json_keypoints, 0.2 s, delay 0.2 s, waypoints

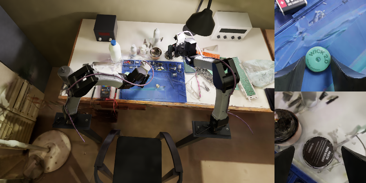R 528 -185 76, 76 51 -41, 56 -83 1, 87. L 299 11 24, 64 -44 -63, -57 -82 -1, 44. Camera -238 25 984, 42 2 -91, 6 -100 1
{"right": {"points": [436.8, -246.0, 124.8, 498.1, -140.9, 75.5, 557.7, -229.4, 76.4]}, "left": {"points": [221.8, 64.4, 99.0, 280.5, -15.0, 23.6, 317.0, 37.6, 23.9]}}

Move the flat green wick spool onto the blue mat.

{"right": {"points": [432.0, -250.3, 111.6, 491.2, -145.2, 59.6, 551.5, -233.6, 59.6]}, "left": {"points": [219.4, 63.5, 97.2, 280.0, -11.3, 20.8, 310.4, 32.1, 20.7]}}
